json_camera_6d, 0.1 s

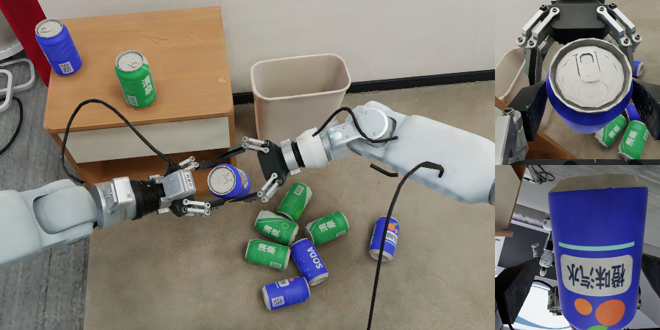R -44 30 874, -93 33 18, 30 94 -18, 86. L -42 31 845, 83 -15 54, 29 94 -19, 66. Camera 1193, 0 -51 -86
{"right": {"position": [-0.044, 0.030, 0.874], "rotation": [0.231, 0.117, 0.966, 0.297, 0.937, -0.185], "gripper": 0.086}, "left": {"position": [-0.042, 0.031, 0.845], "rotation": [0.475, -0.314, -0.822, 0.294, 0.937, -0.188], "gripper": 0.066}}

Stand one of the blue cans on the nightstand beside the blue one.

{"right": {"position": [-0.021, 0.028, 0.879], "rotation": [0.239, 0.114, 0.964, 0.301, 0.936, -0.185], "gripper": 0.101}, "left": {"position": [-0.049, 0.022, 0.821], "rotation": [0.476, -0.319, -0.820, 0.304, 0.934, -0.186], "gripper": 0.025}}
